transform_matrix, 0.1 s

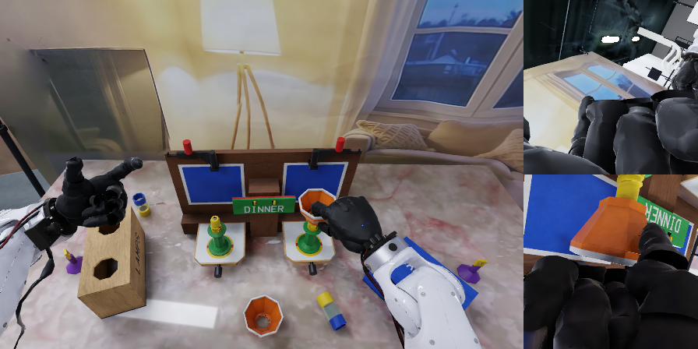R 459 -115 222, 28 70 -66, -88 -8 -46, 0, tips -4 -144 172, -6 -157 174, -18 -134 104, -4 -136 98, 14 -135 95. L 392 237 413, 2 -38 93, 42 -84 -35, 62, tips -14 112 201, -7 193 190, 1 131 108, 14 131 99, 30 132 94. Camera 84 -9 723, 71 2 -70, 3 -100 0
right matrix: 0.375 -0.884 0.279 0.459 -0.711 -0.082 0.698 -0.115 -0.594 -0.461 -0.659 0.222; gripper: 0.000; thumb: -0.004 -0.144 0.172; index: -0.006 -0.157 0.174; middle: -0.018 -0.134 0.104; ring: -0.004 -0.136 0.098; little: 0.014 -0.135 0.095
left matrix: -0.907 0.421 0.020 0.392 -0.397 -0.837 -0.376 0.237 -0.142 -0.349 0.926 0.413; gripper: 0.062; thumb: -0.014 0.112 0.201; index: -0.007 0.193 0.190; middle: 0.001 0.131 0.108; ring: 0.014 0.131 0.099; little: 0.030 0.132 0.094

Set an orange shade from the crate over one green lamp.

right matrix: 0.371 -0.887 0.273 0.458 -0.711 -0.083 0.698 -0.115 -0.597 -0.453 -0.662 0.206; thumb: -0.005 -0.143 0.173; index: -0.006 -0.158 0.174
left matrix: -0.907 0.421 0.020 0.392 -0.397 -0.837 -0.376 0.237 -0.141 -0.349 0.926 0.413; gripper: 0.064; thumb: -0.014 0.111 0.201
